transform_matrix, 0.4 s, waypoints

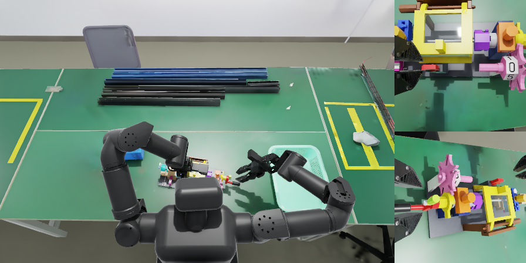R 344 -225 148, -2 66 -75, 97 -17 -18, 40. L 316 59 181, 8 -7 -99, -98 16 -9, 16. Camera -161 -12 1384, 54 1 -84, 1 -100 -1
right matrix: 0.250 0.968 -0.024 0.344 0.731 -0.172 0.660 -0.225 0.635 -0.183 -0.751 0.148; gripper: 0.040
left matrix: -0.161 -0.984 0.078 0.316 -0.985 0.156 -0.070 0.059 0.057 -0.088 -0.995 0.181; gripper: 0.016

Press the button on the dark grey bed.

right matrix: 0.280 0.959 -0.031 0.337 0.653 -0.167 0.739 -0.263 0.704 -0.227 -0.673 0.074; gripper: 0.038
left matrix: -0.157 -0.985 0.073 0.314 -0.986 0.152 -0.066 0.052 0.054 -0.082 -0.995 0.168; gripper: 0.015
